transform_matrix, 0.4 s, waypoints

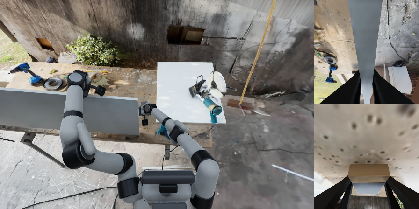R 591 128 16, 48 2 -88, -8 100 -1, 52. L 427 425 436, 3 35 -94, -100 8 -1, 17. Camera -127 38 1149, 57 -1 -82, -2 -100 0
right matrix: -0.875 -0.077 0.478 0.591 -0.075 0.997 0.024 0.128 -0.478 -0.015 -0.878 0.016; gripper: 0.052
left matrix: -0.072 -0.997 0.034 0.427 -0.933 0.080 0.351 0.425 -0.352 -0.006 -0.936 0.436; gripper: 0.017

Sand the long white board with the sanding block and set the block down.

right matrix: -0.879 -0.088 0.468 0.588 -0.081 0.996 0.035 0.132 -0.469 -0.007 -0.883 0.016; gripper: 0.013
left matrix: -0.072 -0.997 0.035 0.427 -0.933 0.080 0.351 0.425 -0.353 -0.007 -0.936 0.436; gripper: 0.000
